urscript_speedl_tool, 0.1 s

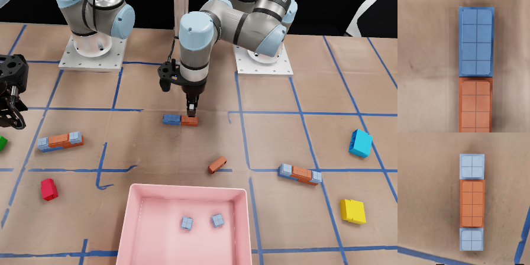R -446 534 336, 0 100 0, 26 0 -97, 50. L 16 627 449, 1 100 0, 6 0 100, 50. Camera 714, 5 87 49, 100 -6 0

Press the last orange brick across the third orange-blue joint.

speedl(in_tool([0.000, 0.000, 0.000, 0.00, 0.00, 0.00]), a=5) # right
rq_move(110) # right
speedl(in_tool([0.001, -0.003, -0.001, 0.00, 0.00, 0.00]), a=5) # left
rq_move(110) # left
